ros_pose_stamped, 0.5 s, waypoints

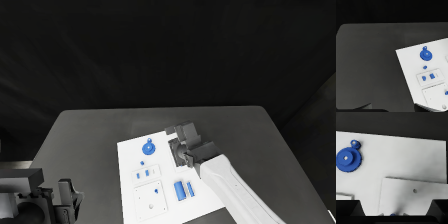R 487 -80 62, 48 17 -86, 33 -94 0, 33. L 341 243 228, 76 -2 -65, -3 -100 0, 74. Camera 269 -7 642, 63 -4 -77, -6 -100 1
right_pose: {position: {x: 0.4866, y: -0.0803, z: 0.0617}, orientation: {x: -0.950, y: -0.161, z: -0.262, w: 0.045}}
right_gripper: {position: 0.0334}
left_pose: {position: {x: 0.3406, y: 0.2433, z: 0.2275}, orientation: {x: 0.909, y: -0.015, z: 0.417, w: 0.005}}
left_gripper: {position: 0.0739}

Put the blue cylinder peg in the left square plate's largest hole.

right_pose: {position: {x: 0.4745, y: -0.0816, z: 0.0470}, orientation: {x: -0.956, y: -0.163, z: -0.240, w: 0.039}}
right_gripper: {position: 0.0328}
left_pose: {position: {x: 0.3407, y: 0.2440, z: 0.2282}, orientation: {x: 0.909, y: -0.015, z: 0.417, w: 0.004}}
left_gripper: {position: 0.0737}
